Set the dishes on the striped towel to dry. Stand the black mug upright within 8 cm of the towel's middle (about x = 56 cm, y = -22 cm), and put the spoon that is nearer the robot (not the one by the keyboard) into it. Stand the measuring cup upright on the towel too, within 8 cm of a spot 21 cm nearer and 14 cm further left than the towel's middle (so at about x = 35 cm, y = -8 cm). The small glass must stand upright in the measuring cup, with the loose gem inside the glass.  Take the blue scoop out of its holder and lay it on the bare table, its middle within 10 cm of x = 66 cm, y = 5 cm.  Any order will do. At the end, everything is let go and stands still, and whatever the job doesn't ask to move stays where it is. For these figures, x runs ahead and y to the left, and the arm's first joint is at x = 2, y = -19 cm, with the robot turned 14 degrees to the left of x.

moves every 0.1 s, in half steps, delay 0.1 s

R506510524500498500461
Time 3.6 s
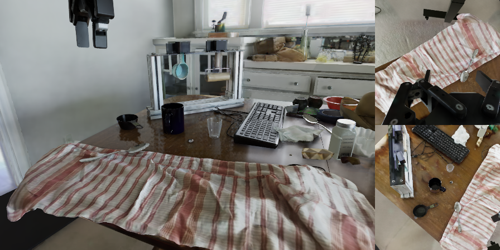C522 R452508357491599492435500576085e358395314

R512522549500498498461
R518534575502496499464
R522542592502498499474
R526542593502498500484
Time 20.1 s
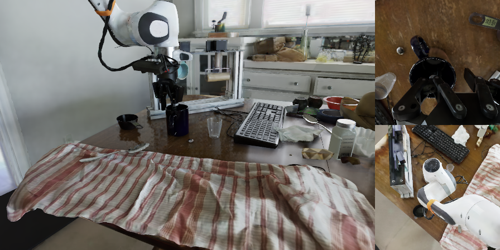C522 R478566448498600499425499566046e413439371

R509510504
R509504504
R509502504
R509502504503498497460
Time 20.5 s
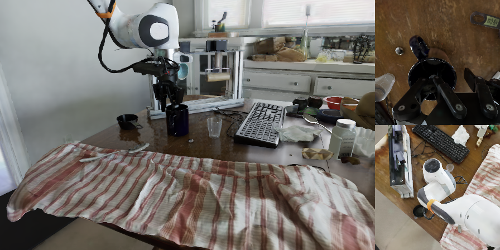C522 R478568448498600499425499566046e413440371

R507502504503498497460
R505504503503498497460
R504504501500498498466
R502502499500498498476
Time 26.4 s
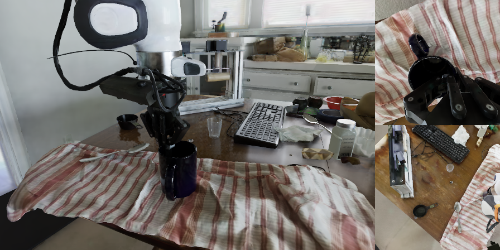C522 R482564362499600500424499565006e410413336

R501506502
R501504502
R501504502
R501504502
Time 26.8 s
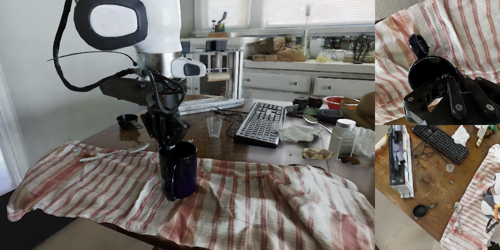C522 R482565362499600500424499565006e410413336

R501504502
hold
hold
hold
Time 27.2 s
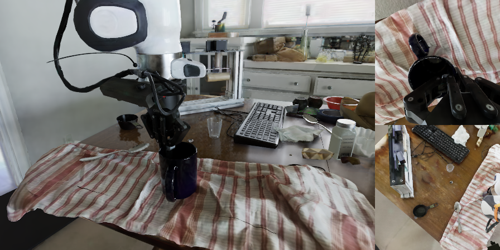C522 R482565362499600500425499566006e411413336

hold
hold
R500500500500500500532
R500500500500500500532
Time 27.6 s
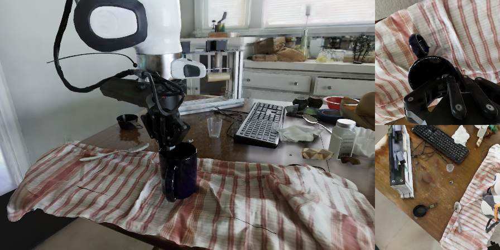C522 R482565362499600500425499566007e411413336

R500498500500500500531
R502496500500500500521
R502468500500500500511
R502440500
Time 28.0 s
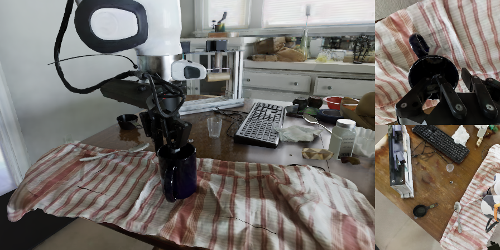C522 R482566362499600500425499566037e411413336

R485410511500504500500
R466384518500508500500
R438404534500516502500
R412436546498524501500
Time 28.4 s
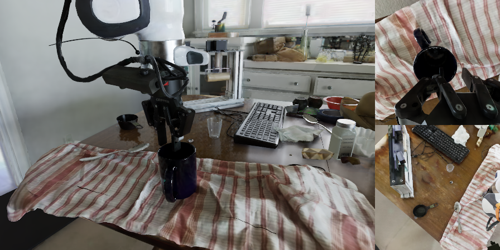C522 R484558364500600501425499567038e407410336

R393472553497528503500
R408490536497522503500
R415504534498522501488
R421510533498524500488
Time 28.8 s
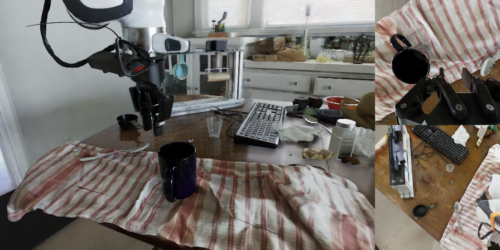C522 R473554372499600501433498574036e400406337

R418516539499526498491
R432510532499522498500
R429514535499522498500
R428518537499522498500
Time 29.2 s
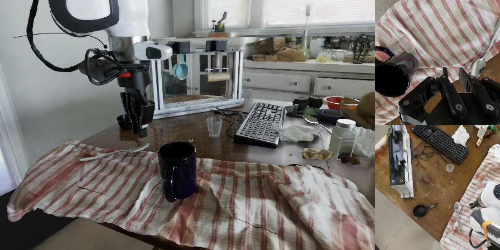C522 R464558378499600501441498580026e398406340

R423526542499526498500
R436520533498520500500
R433526535498520500500
R435530535498522500500
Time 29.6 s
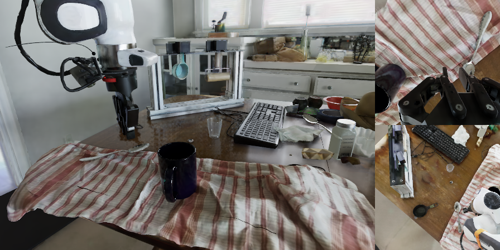C522 R455561385499600501449498586026e397407343

R432534538499524498500
R440528532499520498500
R448530526498516500500
R459528516498514500500
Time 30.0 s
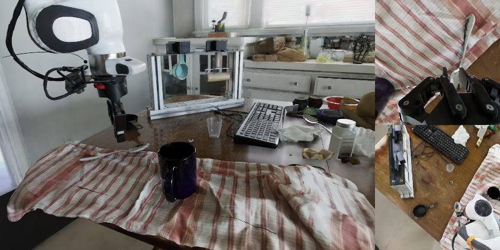C522 R447567391499600501457498590026e397409348

R466526510498512500500
R471524509499512498500
R473520508499510498500
R478516507499508498500
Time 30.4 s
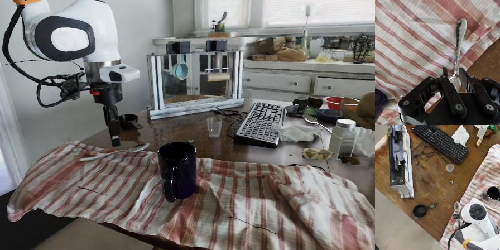C522 R443571394499600501462498592026e398411351

R481512503498508500500
R483510502498508500500
R483508502498508500500
R484508504499508498500
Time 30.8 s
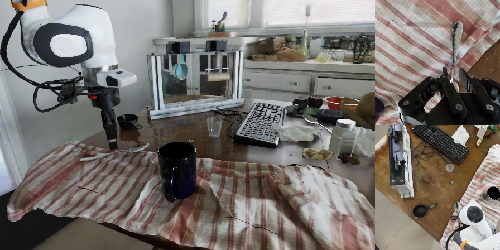C522 R441574395498600501464498593026e399412353

R486504505499506498500
R489500501
R494498499
R497496497
